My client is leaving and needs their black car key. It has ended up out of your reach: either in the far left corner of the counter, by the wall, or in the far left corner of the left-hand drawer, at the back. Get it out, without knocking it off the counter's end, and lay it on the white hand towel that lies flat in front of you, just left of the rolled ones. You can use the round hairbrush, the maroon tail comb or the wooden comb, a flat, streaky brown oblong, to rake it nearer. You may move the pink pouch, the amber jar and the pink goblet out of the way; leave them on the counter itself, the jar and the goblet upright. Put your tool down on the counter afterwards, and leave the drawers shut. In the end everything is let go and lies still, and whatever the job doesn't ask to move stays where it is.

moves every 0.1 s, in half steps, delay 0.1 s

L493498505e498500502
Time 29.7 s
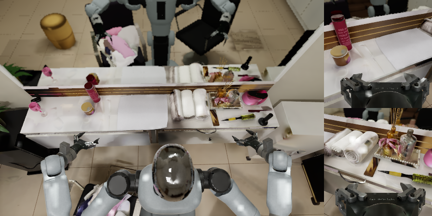C561 R623774355470561573593500537103e621735213 L395771352526560576594501466102e396740210

L476496522504494498500e487498511
L449492543506486497500e478496520
L425490561508480497500e465494531
L402488574510474497500e458494542
L381490584510470497500e451492551
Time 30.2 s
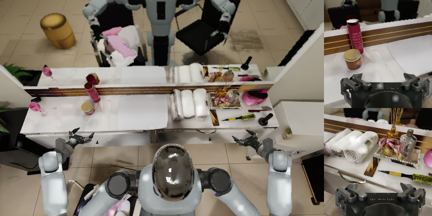C561 R623774355470561573593500537103e621735213 L383768363519555581597501477102e391739215

L362492591511464495500e446488561
L346496591509458495500e445484569
L335504584504456496500e446482575
L331506577502454496500e450480579
L329510565502450498500e456478582
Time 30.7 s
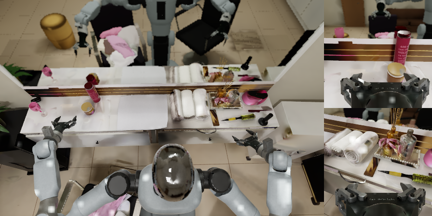C561 R623774355470561573593500537103e621735213 L346766387490549587599498512102e378735232

L332512551500450500500e462478581
L343514538496452500500e466478581
L355512525494454499500e472476580
L374510513494458499500e479478570
L393506503496464502500e484480561
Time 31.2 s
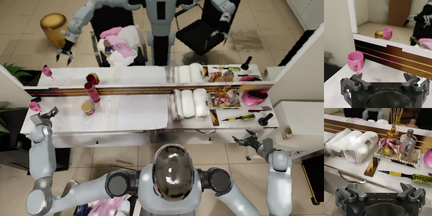C561 R623774355470561573593500537103e621735213 L302769400453551572583498556102e368729253

L416504497496470502500e489484549
L438504494496476502500e492488537
L464500496498486502500e496492524
L486500499e499496510
L494502499
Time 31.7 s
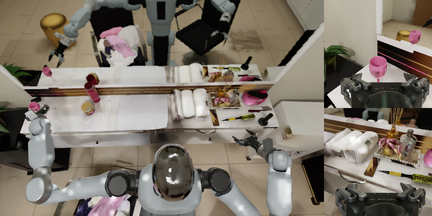C561 R623774355470561573593500537103e621735213 L288769400441552562572500569102e366726262

hold
hold
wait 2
L490504503500500500492
L479510506500500500492
L473516505500500500494
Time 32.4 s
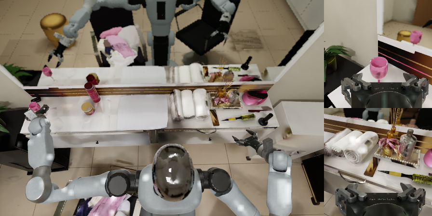C561 R623774355470561573593500537103e621735213 L286770401441551562572500569096e366725264

L476514504
L479516506
L485516511
L485518511
L485514511
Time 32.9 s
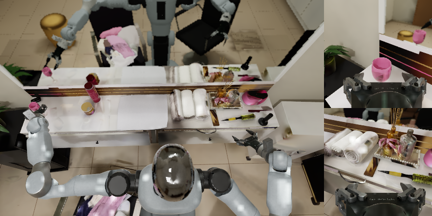C561 R623774355470561573593500537103e621735213 L282773403441551562572500569094e365723268

L487514509
L489512507
L491510505
L491510505
L491510505
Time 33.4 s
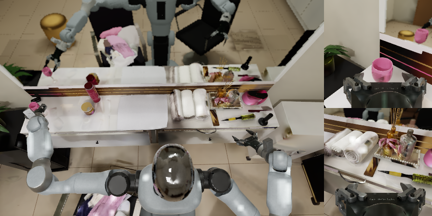C561 R623774355470561573593500537103e621735213 L280776406441551562572500569094e365722273

L492510503
L492508503
L493508505
L495506506
L496506504
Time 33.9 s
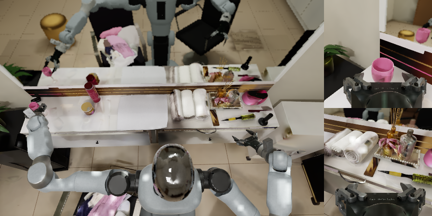C561 R623774355470561573593500537103e621735213 L278777407441551562572500569094e365721276

L494508503
L494508503
L494506503
L494506503
L494508503
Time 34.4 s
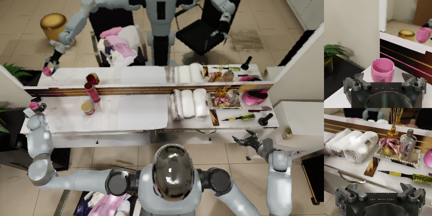C561 R623774355470561573593500537103e621735213 L277779409441551562572500569094e365720279

L496508504
L496508504
L496504502
L498502500498500500460
L500502500498500500460
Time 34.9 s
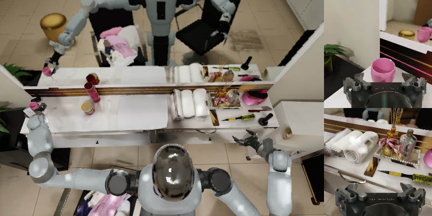C561 R623774355470561573593500537103e621735213 L276780410441551562572500569089e365720281

L500500500500500500460
L498500498500500500460
L498500498500500500460
L498500498500500500460
L500502498500500500460
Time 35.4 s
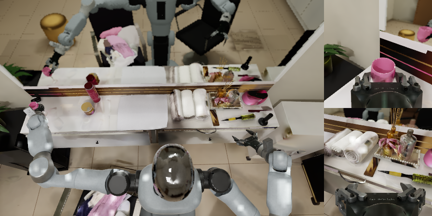C561 R623774355470561573593500537103e621735213 L276780410441552562572500569058e365720281

L500502498
hold
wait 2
L519464496
L537428492500498500490
L532440503
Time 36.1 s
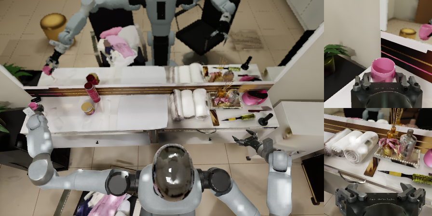C561 R623774355470561573593500537103e621735213 L278774407439552560571502571058e365720278

L523476514
hold
hold
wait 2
L522498518500502500490e499498506
L586502563502508500490e500494516
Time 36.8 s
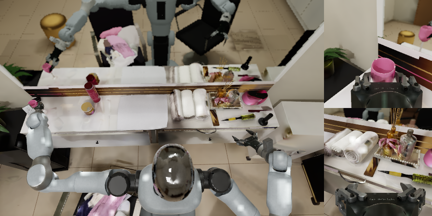C561 R623774355470561573593500537103e621735213 L281771408440552561571500570058e365721275

L670506610504518500490e501488530
L733514624502526500490e502482538
L745520597498524500490e502476538
L713522560496520498490e503476532
L642516528498514498490e502484518
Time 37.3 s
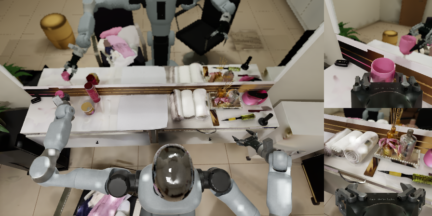C561 R623774355470561573593500537103e621735213 L330774431450551570581499559058e366718282

L558510508e501494506
L514504501
hold
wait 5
L507502493500510500490
L510506485498522502490
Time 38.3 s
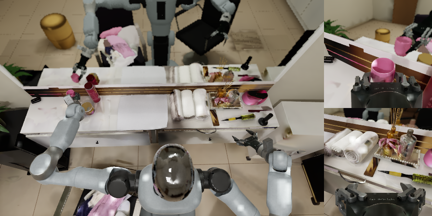C561 R623774355470561573593500537103e621735213 L338775432453552572583500555058e366716283

L502520484498514500490
L499526494
L500528498
L498520496500500500540
L498508498500500500540
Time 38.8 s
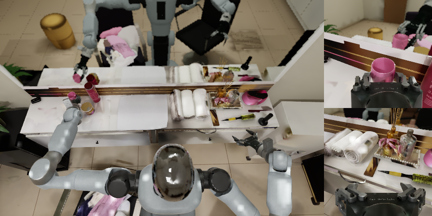C561 R623774355470561573593500537103e621735213 L339779430458552575587500548060e365719279

L498504498498500500539
L498506498498500500520
L498502500500500500506
L498502498
L498504498
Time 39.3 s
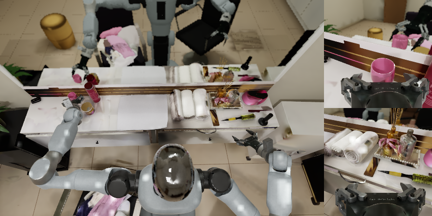C561 R623774355470561573593500537103e621735213 L339779430459552575588500548101e365719278

L498504498
L513478469
L528452441
L543436436
L550432439
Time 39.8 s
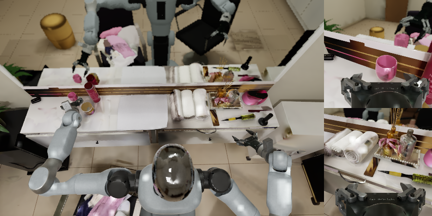C561 R623774355470561573593500537103e621735213 L342773420458553574587501549101e366726269

L533456467
L519480496
L504494500
L502496500
hold
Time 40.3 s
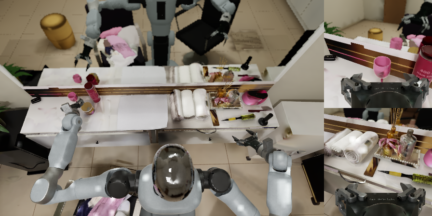C561 R623774355470561573593500537103e621735213 L346768415459552575588500548101e367732262

hold
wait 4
R502502504500498498500e506500505
R506508517501490490500e520498518
R511514533502480480500e540496540
R513522548503470470500e556492560
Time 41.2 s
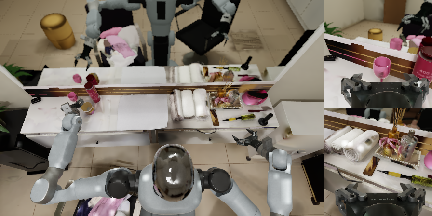C561 R624775357470562572590494542103e624735217 L347768415459552575588500548101e367732262

R516530558502462464500e566488579
R518538564498454458500e571486596
R521544568495450451500e569482610
R525546569493446449500e564476619
R530544565491444447500e554472624
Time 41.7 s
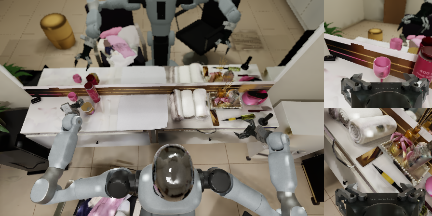C561 R629784372471575559558465573103e640731239 L347768415459552575588500548101e367732262

R538542562487448446500e542470623
R542534559485452448500e532468618
R545524553487456450500e521470607
R544514545488464459500e511474590
R533508533489474469500e505480569
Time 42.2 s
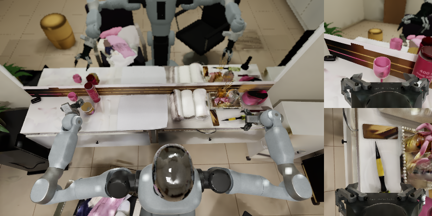C561 R639792387489591540501460592103e649724266 L347768415459552575588500548101e367732262

R522502520492486481500e502488542
R507500509497496494500e500496518
R504500502
hold
hold
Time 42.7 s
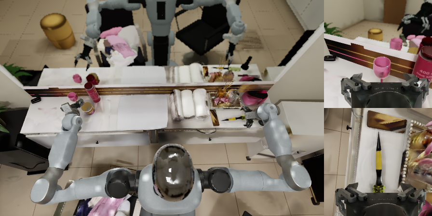C561 R643793391496594535488465593103e650721275 L347768415459552575588500548101e367732262

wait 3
R500508504500500500481
R497514506500500500481
R496518504500498500487
R496518502
R498516502498500500481
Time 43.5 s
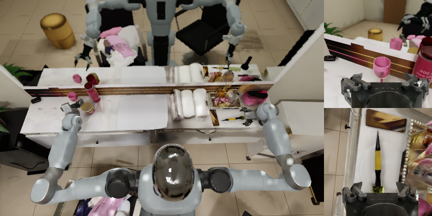C561 R642795392496593536488464593084e650721276 L347768415459552575588500548101e367732262

R498514502498500500481
R496514504500500500486
R496514502
R496512500
R498510502
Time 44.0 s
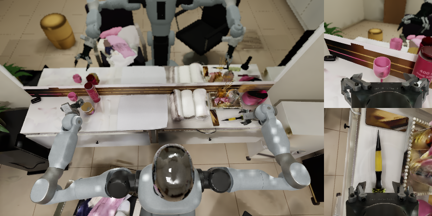C561 R642798393496593536488464593066e650721277 L347768415459552575588500548101e367732262

R498508502
R498510502498498500481
R498510502498500500481
R498512502498500500487
R496512502
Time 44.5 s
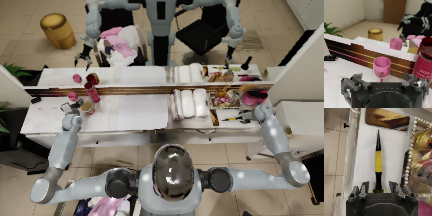C561 R642800394496594535488465593047e650721278 L347768415459552575588500548101e367732262

R496512500
R496510500
R498510502
R498508502
R498506500500500500460
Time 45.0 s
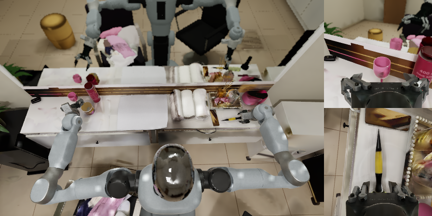C561 R641802394496594535488465593047e650721279 L347768415459552575588500548101e367732262

R498504498500500500460
R498504498500500500466
R498502496500500500482
R498502496500500500482
R498502498498500500482
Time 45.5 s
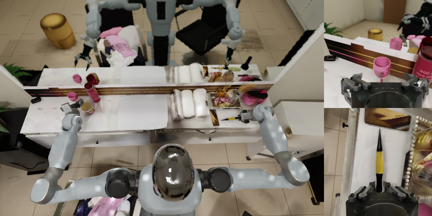C561 R641802394496593535488464593020e650721279 L347768415459552575588500548101e367732262

hold
hold
hold
hold
R481466492504498498490
R461430484508496497490
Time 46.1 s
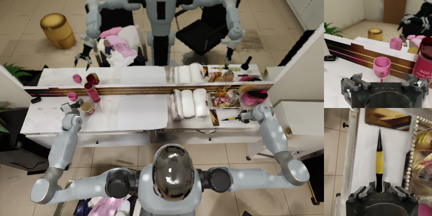C561 R641802393497594534487465593020e650721278 L347768415459552575588500548101e367732262

R435410489519492496490
R417416490522490496490
R409422481521490496490
R411420481521490494490
R411420483523490494490
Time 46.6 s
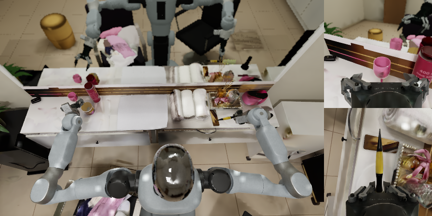C561 R623784388497589546481454587020e649724268 L347768415459552575588500548101e367732262

R409420483523490494490
R411420481523490492490
R411420481523488492490
R447450489515492495490
R482478500506498499490
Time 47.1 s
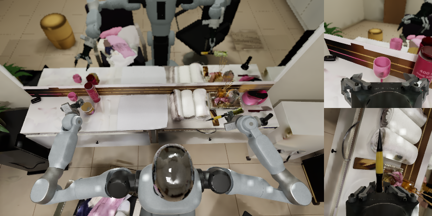C561 R602767383497580560472442576020e648726262 L347768415459552575588500548101e367732262

R502492504
R502492504
R502492504
R502492504
R500494504
R500496502
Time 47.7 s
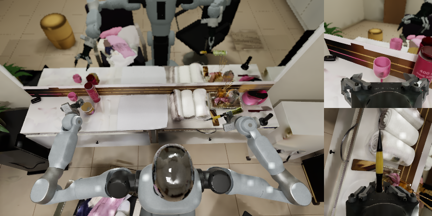C561 R601765382498579561472441576020e648727262 L347768415459552575588500548101e367732262

hold
hold
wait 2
R491498505500498500490e501498506
R466496519502492504490e504492522
R430494537505484509490e507482545
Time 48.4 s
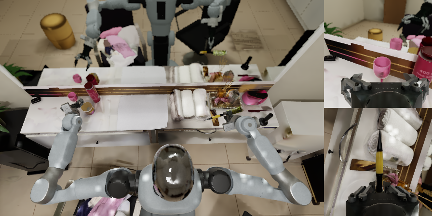C561 R599764384496578562471440574020e649726265 L347768415459552575588500548101e367732262

R397492548507478513490e507472567
R366490553504474517490e505464589
R342488552504472519490e499454608
R322488550506470519490e490446622
R313492539504470519490e477438628
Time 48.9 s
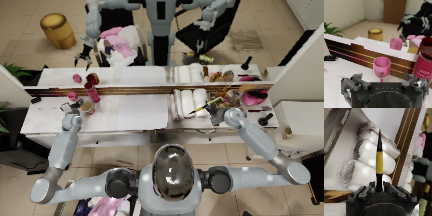C561 R566760397471571564466430563020e649717285 L347768415459552575588500548101e367732262

R306496529502470518490e460434635
R309500519502474518490e446430635
R316508509500476516490e431428630
R327518501499480512490e415428624
R341524498499484508490e402430615
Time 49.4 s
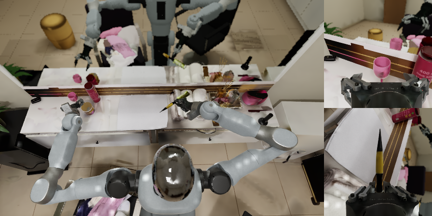C561 R512758403443561555466421552020e633699320 L347768415459552575588500548101e367732262

R356532493502488504490e393434602
R376536493504492502490e389442587
R394538491504494500490e390448569
R414538493504496498490e396456556
R432534495506496497490e407464541
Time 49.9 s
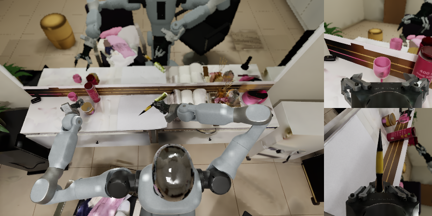C561 R483765402437557553466418547020e610685340 L347768415459552575588500548101e367732262

R448530499504498496490e423474530
R466522501504500498490e442482520
R482514502e465488510
R496510500e485496505
R502504502
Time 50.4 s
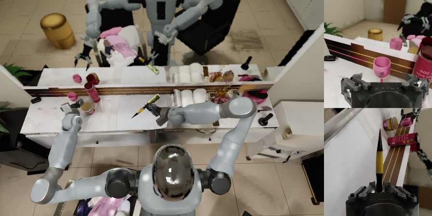C561 R472770401436555554465417543020e594680347 L347768415459552575588500548101e367732262

R502502502
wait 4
L510502503500504498500e500500500
L543508510501512494500e500500498
L589516519501524488500e500498498
L636522522504536482500e500498496
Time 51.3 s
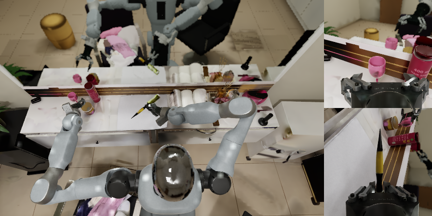C561 R472770401437555554465417543020e594680347 L356769418468553579592495540101e367732261

L669522515504544478500e501496494
L699520502503552474500e501496494
L717508486505556470500e501496494
L723500464503556468500e501496494
L719492442503556466500e501496494
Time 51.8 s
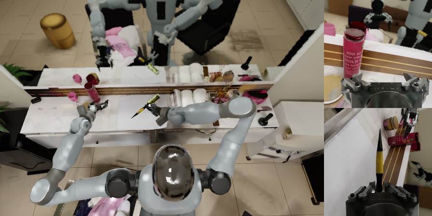C561 R472770401437555554465417544020e594680347 L403771417515551585596474499101e367731260

L708480427503556466500e501496494
L683472416503550468500e501496494
L656466413503544470500e501496494
L625466420501538474500e500496496
L589470437500528482500e500498498
